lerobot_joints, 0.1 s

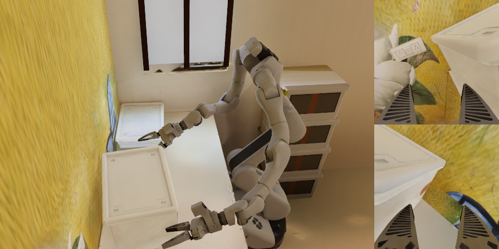R joints -44 2 -44 -105 -19 -53 -10, 616 110 222, 88 24 -41, 42 -80 43, 117. L joints 64 48 -27 -54 -17 -18 -39, 523 696 206, 93 1 -36, -15 -91 -40, 117. Camera 524 1571 1377, -8 -82 -56, -99 10 0
{"right_j1.pos": -43.9, "right_j2.pos": 1.6, "right_j3.pos": -43.6, "right_j4.pos": -105.1, "right_j5.pos": -18.9, "right_j6.pos": -52.8, "right_j7.pos": -9.7, "right_grip.pos": 98, "left_j1.pos": 63.9, "left_j2.pos": 48.0, "left_j3.pos": -27.4, "left_j4.pos": -54.5, "left_j5.pos": -17.4, "left_j6.pos": -17.8, "left_j7.pos": -39.4, "left_grip.pos": 98}

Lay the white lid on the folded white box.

{"right_j1.pos": -38.0, "right_j2.pos": -1.9, "right_j3.pos": -48.2, "right_j4.pos": -105.4, "right_j5.pos": -22.8, "right_j6.pos": -57.6, "right_j7.pos": -6.6, "right_grip.pos": 99, "left_j1.pos": 63.3, "left_j2.pos": 50.5, "left_j3.pos": -25.9, "left_j4.pos": -53.0, "left_j5.pos": -11.4, "left_j6.pos": -24.6, "left_j7.pos": -35.4, "left_grip.pos": 98}
